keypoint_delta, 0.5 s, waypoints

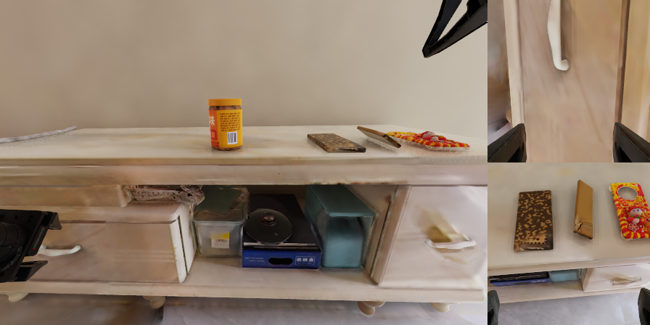R 271 -62 234, 9 59 80, 99 0 -10, 97. L -394 259 280, -23 68 69, 1 -71 70, 60. Camera 105, -1 32 95, 100 2 0

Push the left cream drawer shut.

done
